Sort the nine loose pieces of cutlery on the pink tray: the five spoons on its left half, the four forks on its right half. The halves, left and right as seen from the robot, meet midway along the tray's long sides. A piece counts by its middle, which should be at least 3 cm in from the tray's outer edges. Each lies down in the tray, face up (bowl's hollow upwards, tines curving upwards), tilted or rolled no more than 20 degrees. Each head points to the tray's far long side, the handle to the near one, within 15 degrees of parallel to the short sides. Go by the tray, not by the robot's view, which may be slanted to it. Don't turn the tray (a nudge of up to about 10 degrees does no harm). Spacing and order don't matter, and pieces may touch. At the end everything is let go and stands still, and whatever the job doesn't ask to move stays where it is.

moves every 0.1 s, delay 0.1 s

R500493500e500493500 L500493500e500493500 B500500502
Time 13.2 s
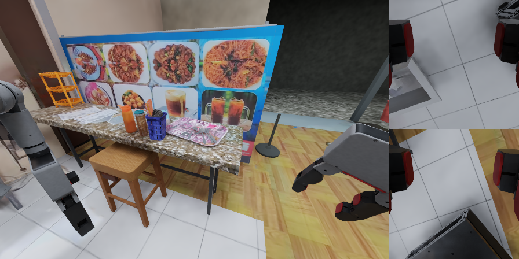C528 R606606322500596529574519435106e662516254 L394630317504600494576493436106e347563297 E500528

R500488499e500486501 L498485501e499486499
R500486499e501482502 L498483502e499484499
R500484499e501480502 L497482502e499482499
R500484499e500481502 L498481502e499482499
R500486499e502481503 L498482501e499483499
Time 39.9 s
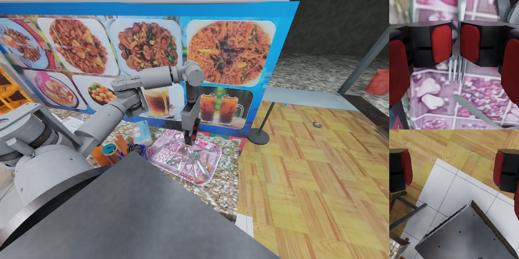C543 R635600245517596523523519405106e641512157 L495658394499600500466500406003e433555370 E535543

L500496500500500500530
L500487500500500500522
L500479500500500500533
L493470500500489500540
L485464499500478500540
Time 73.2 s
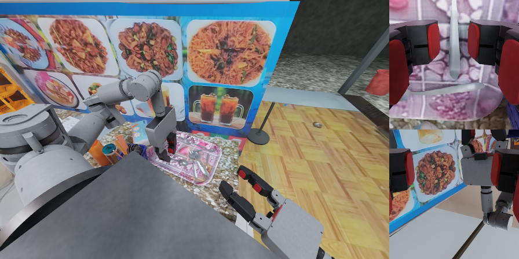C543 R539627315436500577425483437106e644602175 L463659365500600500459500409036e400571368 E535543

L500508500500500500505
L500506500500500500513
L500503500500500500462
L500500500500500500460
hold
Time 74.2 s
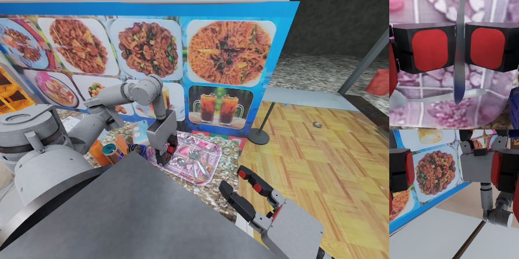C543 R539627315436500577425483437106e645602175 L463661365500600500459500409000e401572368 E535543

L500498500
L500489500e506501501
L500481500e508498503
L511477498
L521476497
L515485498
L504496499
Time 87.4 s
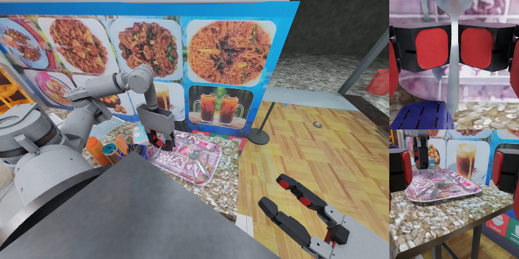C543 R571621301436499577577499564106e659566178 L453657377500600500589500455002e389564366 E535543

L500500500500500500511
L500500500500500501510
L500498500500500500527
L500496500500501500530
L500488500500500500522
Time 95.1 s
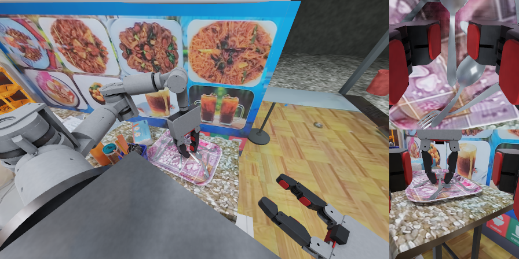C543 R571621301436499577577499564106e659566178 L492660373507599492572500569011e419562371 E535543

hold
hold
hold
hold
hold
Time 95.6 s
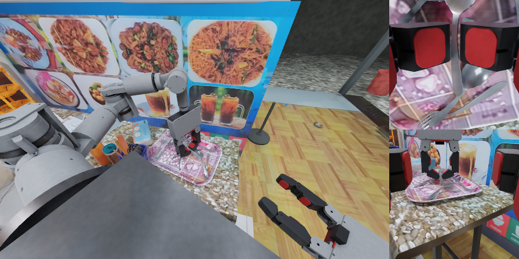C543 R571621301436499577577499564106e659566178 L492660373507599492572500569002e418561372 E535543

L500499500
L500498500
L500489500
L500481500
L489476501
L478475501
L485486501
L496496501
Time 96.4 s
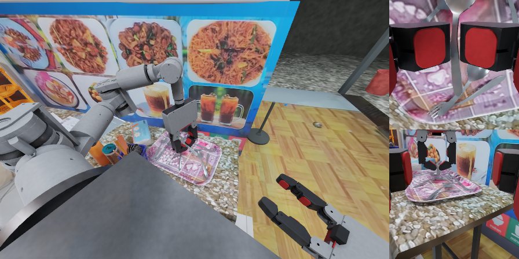C543 R571621301436499577577499564106e659566178 L486650373507599493572500569002e415558372 E535543

hold
hold
hold
L492500500500512500506
L483499500500523500500
L473498500501534501500
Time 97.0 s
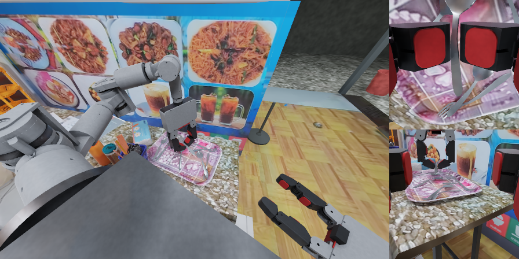C543 R571621301437499577577499563106e659566178 L482650373505600492587500549002e412558371 E535543

L467498501501543501500
L466498501501546500500
L466498500501545500500
L467504500501545500500
L469510501501545500500
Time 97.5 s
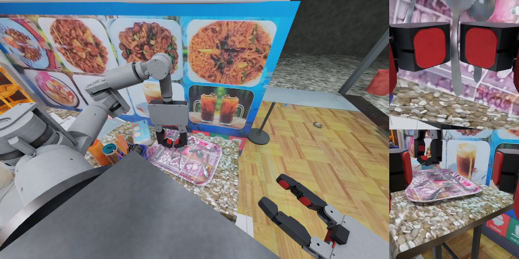C543 R571621301436499577577499564106e659566178 L466650373498600492596500474002e406560371 E535543

L482519501501526500500
L494526500500508500500
L498516500
L500504500
hold
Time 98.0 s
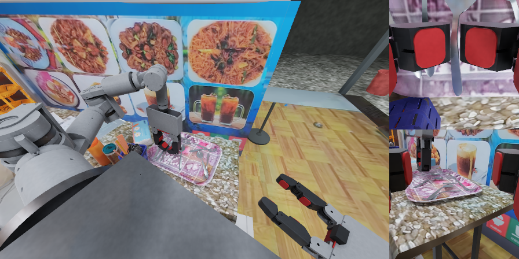C543 R571621301436499577577499564106e659566178 L461658373496600493587500451002e401564370 E535543

hold
hold
L500500500500500500514
L500501500500500500506
L500500500500500500510
L500499500500500500510
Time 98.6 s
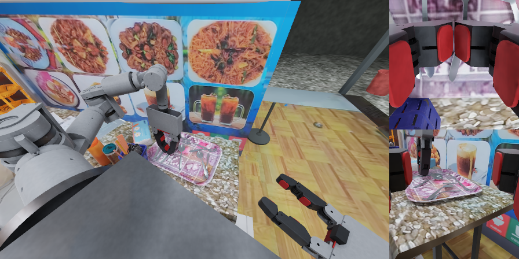C543 R571621301436499577577499564106e659566178 L461658373496600493587500451004e401564370 E535543

L500498500500500500529
L500497500500500500530
L500488500500500500522
L500479500500500500533
L506472500501491499540
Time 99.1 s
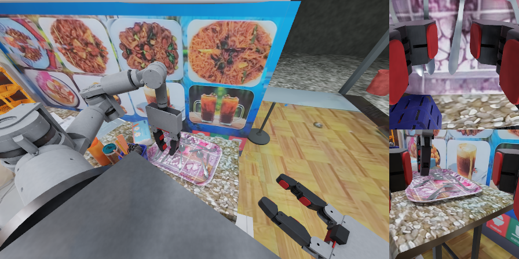C543 R571621301436499577577499564106e659566178 L460653374496600493587500451045e403561370 E535543

L512468499503481499540
L530480499504473499527
L547492499504469499530
L542498499503475499507
L530500499502482500500
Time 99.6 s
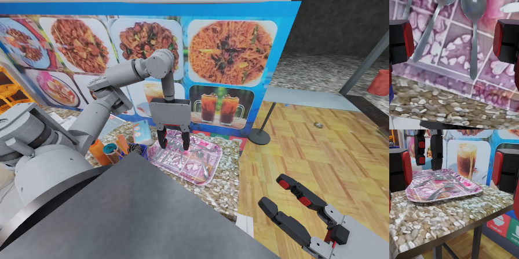C543 R571621300437499577577499563106e659566177 L478644373500600499600500497106e412555372 E535543

L514499500501491500500
L503500500
hold
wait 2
L499505496500502500471
L499511493501504500471
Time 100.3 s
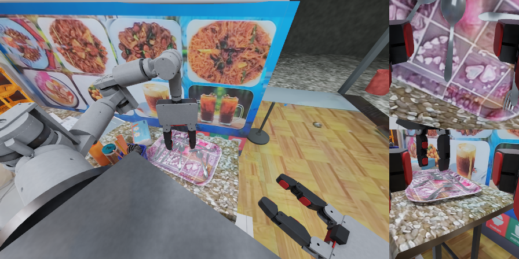C543 R571621301436499577577499564106e659566178 L481645373500600500600500502071e416555372 E535543

L499512492500505500482
L499512492500505500483
L499513494500503500496
L499514496500502500487
L499515498500501500514
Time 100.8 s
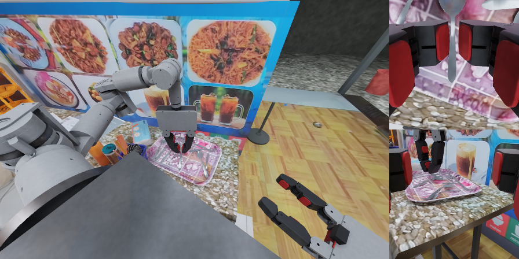C543 R571621301436499577577499564106e659566178 L480652369500600500600500494045e415559372 E535543

L499516499
L500514500
L500513500500500500506
L500512500500500500508
L500510500
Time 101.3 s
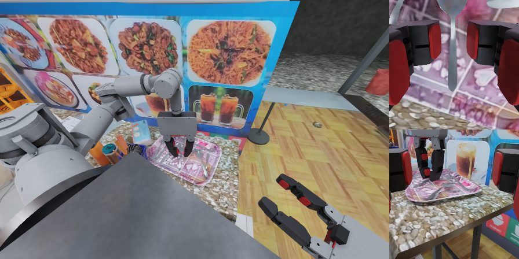C543 R571621301436499577577499564106e659566178 L480659369500600500600500494038e414562371 E535543

L500507500
L500505500500500500511
L500503500500500500464
L500501500500500500464
hold
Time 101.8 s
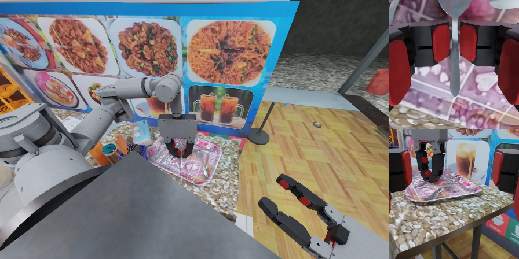C543 R571621301436499577577499564106e659566178 L480661369500600500600500494003e414564371 E535543

hold
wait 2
L500499500
L500498500
L499489500
L500481500
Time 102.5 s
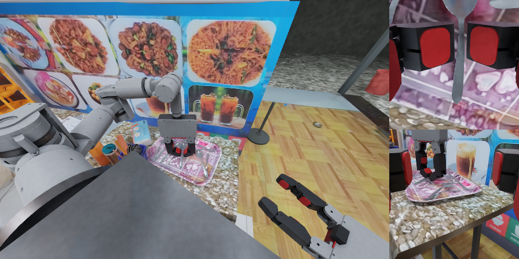C543 R571621301436499577577499564106e659566178 L480660368500600500600500494002e414563371 E535543

L496477501
L492476501
L495485501
L499496500
hold
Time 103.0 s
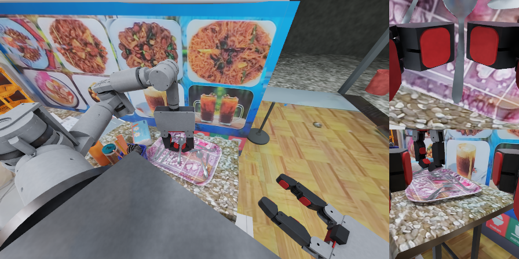C543 R571621301436499577577499564106e659566178 L478651369500600500600500494002e413559371 E535543

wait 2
L495499502500509501506
L491497504500518501500
L490503504500527500500
L489510505500534500500
L493517503500521500500
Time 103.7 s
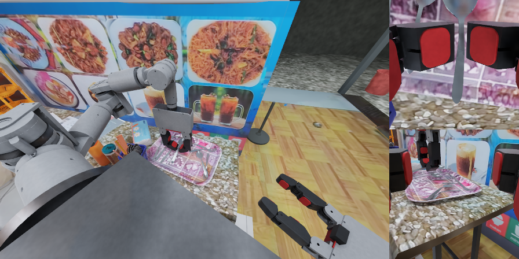C543 R571621301436499577577499564106e659566178 L474652371499600500590501456002e411560371 E535543

L498522501500505500500
L500513500
L500504499
hold
hold
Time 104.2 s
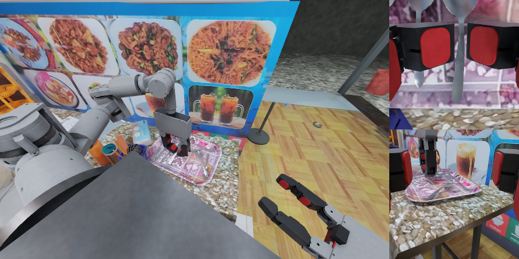C543 R571621301436499577577499564106e659566178 L473658371499600500588501452002e409563371 E535543

hold
L500500501500500500514
L500501501500500500505
L500500500500500500510
L500499500500500500510
L500498500500500500525
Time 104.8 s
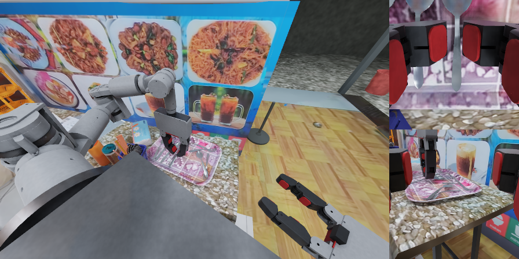C543 R571621301436499577577499564106e659566178 L473658371499600500588501452023e409563371 E535543

L499497500500500500525
L500488500500500500522
L500479500500500500531
L505471499500491500540
L510466499500481500540
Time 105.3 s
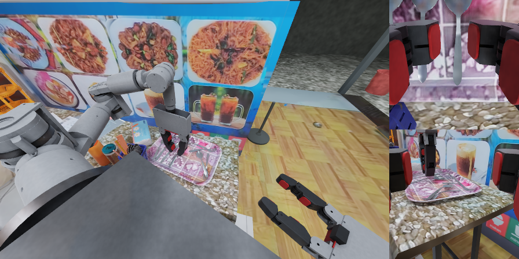C543 R571621301436499577577499564106e659566178 L474650371499600500590501457081e413559371 E535543

L530479499500473500527
L550492498500467500533
L555498497500466500508
L554500497500466500500
L543500497501474500500
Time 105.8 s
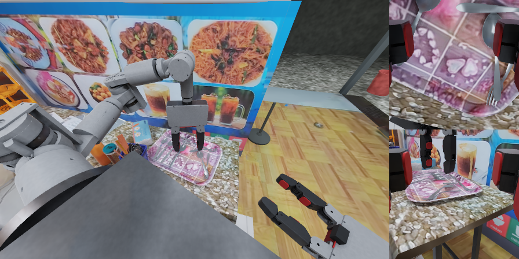C543 R571621300437499577577499563106e659566177 L499645370499600499598501520106e431552370 E535543

L532500498501482500500
L515500499500491500500
L504500499
hold
hold
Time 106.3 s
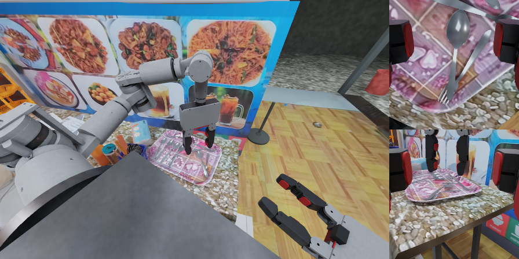C543 R571621301436499577577499564106e659566178 L505645370500600500595500532106e442550367 E535543

hold
L492507494498505506500
L484514487496509512500
L489521490497508511500
L496528495498507509500
L499522499499504505500
L500512499
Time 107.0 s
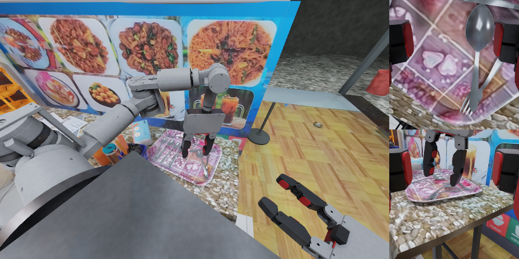C543 R571621300437499577577499563106e659566177 L501655366483598496597518518106e452553363 E535543

L500505500
L500503500
L497502499
L494500497
L489500496
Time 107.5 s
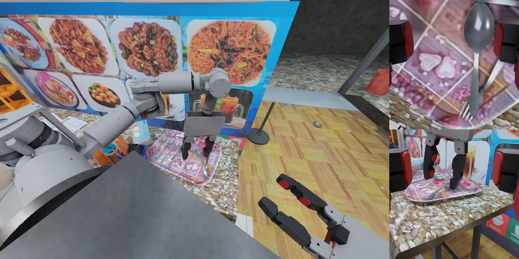C543 R571621301436499577577499564106e659566178 L500656366483599497597517519106e451554364 E535543

L485500495
L484500495
L484500495
L488500496
L492500497
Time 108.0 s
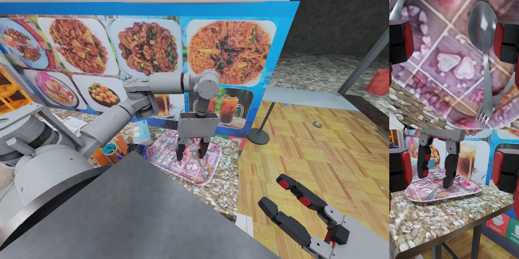C543 R571621301436499577577499564106e659566178 L492656363483598497597517519106e445555367 E535543

L498494499
L502488500
L508474499501492495500
L513461498503484490500
L522474496504482489500
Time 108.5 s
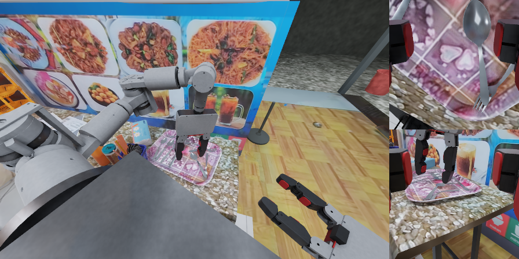C543 R571621301436499577577499564106e659566178 L494646362490599497595510531106e441552368 E535543

L530491494504483489500
L519499496502490494500
L505500500
hold
hold
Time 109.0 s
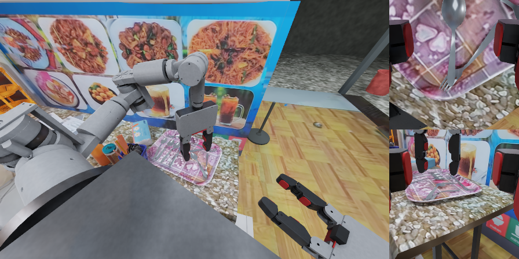C543 R571621301436499577577499564106e659566178 L502644361500600500589500545106e436551369 E535543

hold
L502505495496501498471
L505510490492503496471
L505511490491502496478
L505512490491502496487
L503513492493502497508
L503514494495501497486
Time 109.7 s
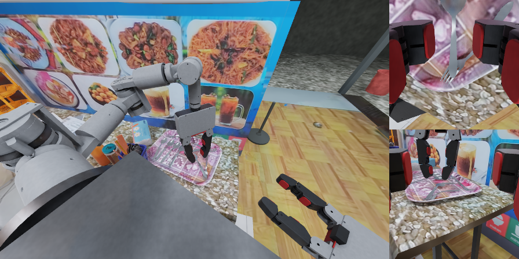C543 R571621301436499577577499564106e659566178 L504650356506599486591500541037e432556370 E535543

L502515497
L500516499499500500511
L500514500499500500494
L500513500500500500507
L500511500500500500514
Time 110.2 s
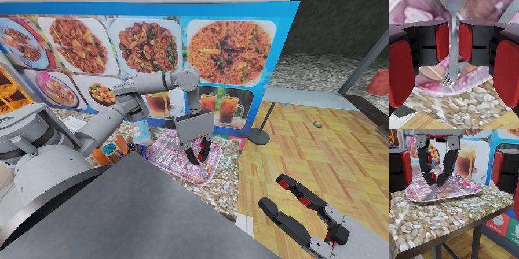C543 R571621301436499577577499564106e659566178 L505657355508598483591500541043e430561370 E535543

L500510500
L500508500
L500506500500500500517
L500503500500500500468
L500501500500500500464
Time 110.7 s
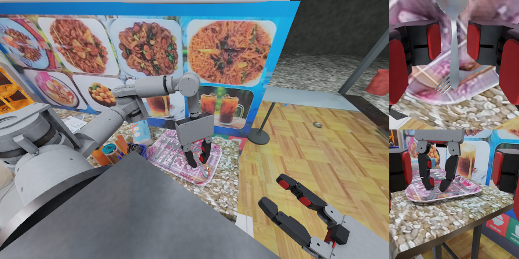C543 R571621301436499577577499564106e659566178 L505661355508598482591500541014e430563370 E535543

hold
hold
hold
hold
hold
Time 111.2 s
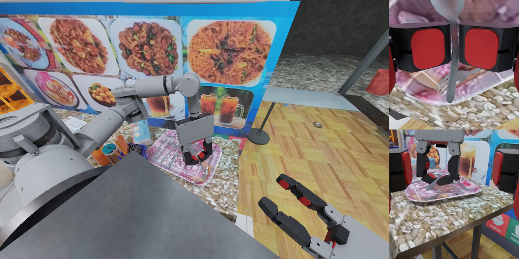C543 R571621301436499577577499564106e659566178 L505661355508598482591500541001e429563370 E535543

L500498500
L500497500
L500489499
L500481500
L490477505
L480476508
L486485506
L497496502
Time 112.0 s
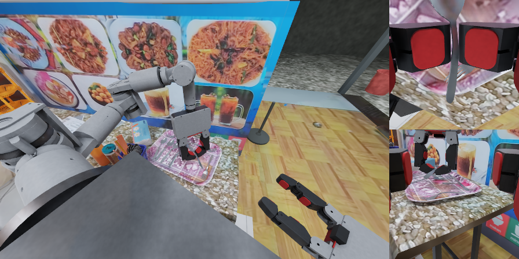C543 R571621301436499577577499564106e659566178 L500650358508598483591500542001e427559371 E535543

hold
hold
hold
L492499504501511500506
L484498509502522500500
L476498515502533501500
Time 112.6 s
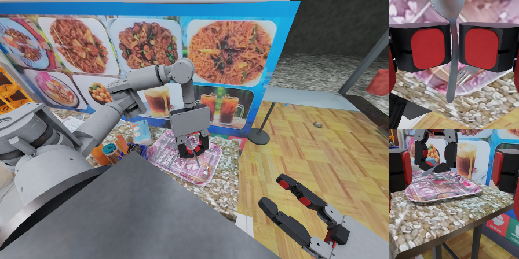C543 R571621301436499577577499564106e659566178 L496651359505598483597500526001e426558371 E535543

L471497519502542501500
L471503518503544500500
L473510516503544499500
L485519510502525500500
L495526503500508500500
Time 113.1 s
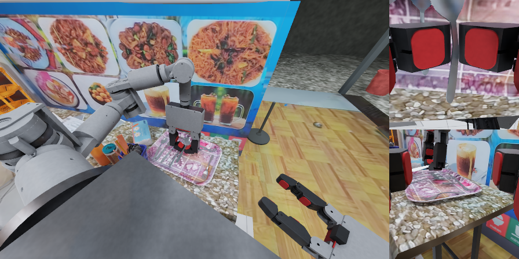C543 R571621301436499577577499564106e659566178 L483654368494599488590500457001e426559371 E535543

L499517500
L500505500
hold
hold
hold
L500500500501500500514
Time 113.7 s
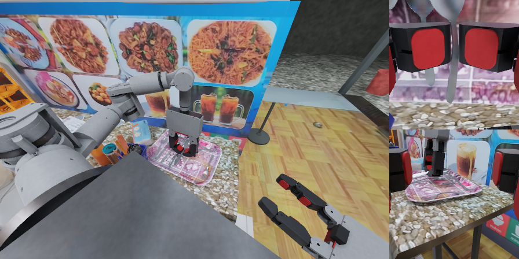C543 R571621301436499577577499564106e659566178 L483659367494599487589500455001e425562371 E535543

L500500500501500500506
L500500500500499500510
L500500500500500500510
L500498500500500500530
L500496500500500500531
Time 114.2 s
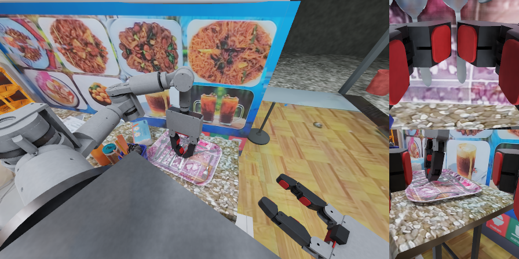C543 R571621301436499577577499564106e659566178 L483659367494599488589500455033e425561371 E535543

L500488500500500500522
L500479500500500500525
L506471498501497500540
L512465496503494499540
L533478489504492498527
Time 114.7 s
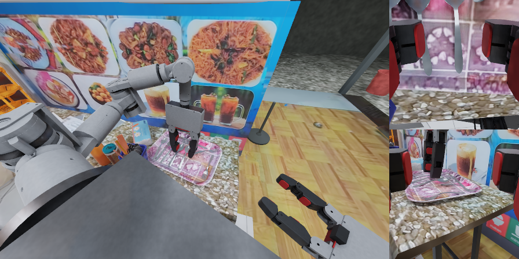C543 R571621301436499577577499564106e659566178 L486647367495599490592501460084e430556370 E535543

L551493483505490498534
L557499480505490498507
L556500479505491498500
L545499484505493499500
L532499489503495499500
